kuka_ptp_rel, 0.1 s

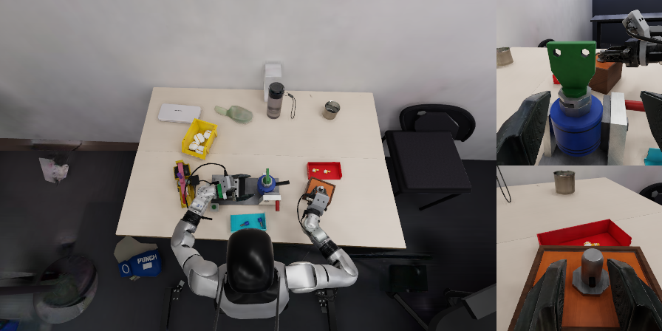R joints -10 -62 23 -20 61 -8 -54, 322 -293 94, 90 -41 -17, -41 -91 -1, 31. L joints -55 43 -36 16 -52 -1 -54, 327 -8 159, 14 -99 -1, -99 -14 -6, 70. Camera 2 0 1058, 41 0 -91, -4 -100 -2

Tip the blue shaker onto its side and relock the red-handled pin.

R: PTP_REL {A1 2.19, A2 -1.66, A3 -0.09, A4 -5.19, A5 -0.21, A6 0.74, A7 -3.24}
R: GRIP(34.2)
L: PTP_REL {A1 -0.04, A2 -0.31, A3 -0.50, A4 0.19, A5 2.38, A6 -2.45, A7 -0.06}
L: GRIP(70.4)
